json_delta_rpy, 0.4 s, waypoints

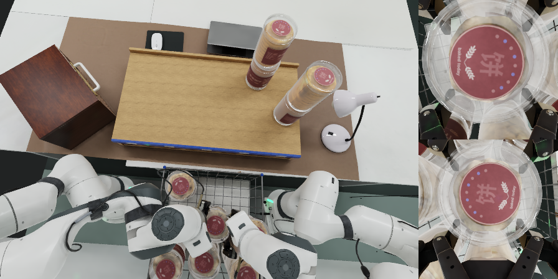R -105 -105 163, 6 25 -97, 98 -18 2, 83. L -89 -24 161, -8 -27 -96, -98 22 2, 81. Camera 2 -1 970, 27 -2 -96, 8 -100 4

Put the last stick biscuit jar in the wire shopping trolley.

{"right": {"position": {"x": -3.5, "y": 5.5, "z": -2.3}, "rotation": {"roll": 4.2, "pitch": 0.3, "yaw": -1.2}, "grip": 0.83}, "left": {"position": {"x": -3.3, "y": -2.2, "z": -1.2}, "rotation": {"roll": -3.0, "pitch": -0.4, "yaw": 1.4}, "grip": 0.81}}
